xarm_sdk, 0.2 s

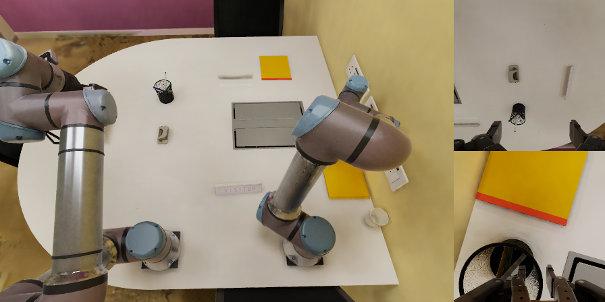R 497 -480 80, -1 0 -100, -25 97 0, 30. L 380 429 476, 49 -1 -87, 3 100 0, 87. Camera -160 11 1043, 51 0 -86, -2 -100 -1
right.set_servo_cartesian([496.7, -479.9, 80.3, 179.8, -0.4, -165.3])
right.set_gripper_position(286)
left.set_servo_cartesian([379.9, 429.1, 475.9, 180.0, 29.4, 178.4])
left.set_gripper_position(845)

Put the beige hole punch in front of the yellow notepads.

right.set_servo_cartesian([496.5, -479.8, 106.1, 179.8, -0.5, -165.3])
right.set_gripper_position(277)
left.set_servo_cartesian([380.0, 429.0, 476.0, 180.0, 29.5, 178.4])
